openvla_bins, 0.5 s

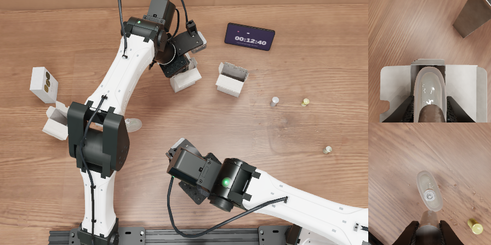R 25 130 774, -22 7 97, 71 -67 21, 18. L -5 -162 874, 42 11 90, 45 84 -31, 28. Camera 905, -1 -32 -95

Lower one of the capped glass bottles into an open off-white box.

119 126 144 125 128 126 38 119 126 103 129 129 128 117
